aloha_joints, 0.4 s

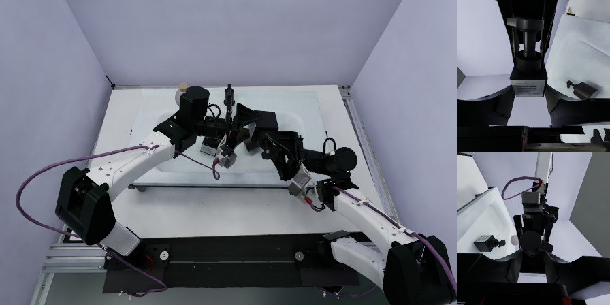R joints 15 61 26 55 -64 -65, 249 -89 304, 12 98 15, 9 -17 98, 42. L joints -37 92 73 -2 57 101, 306 -66 302, -9 -98 -16, -10 17 -98, 64. Camera -112 12 854, 51 0 -86, 0 -100 0
[-0.645, 1.601, 1.279, -0.028, 0.995, 1.757, 0.67, 0.264, 1.072, 0.461, 0.959, -1.126, -1.128, 0.44]

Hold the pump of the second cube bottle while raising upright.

[-0.631, 1.606, 1.275, 0.003, 1.072, 1.445, 0.52, 0.269, 1.017, 0.546, 0.624, -1.104, -0.971, 0.36]
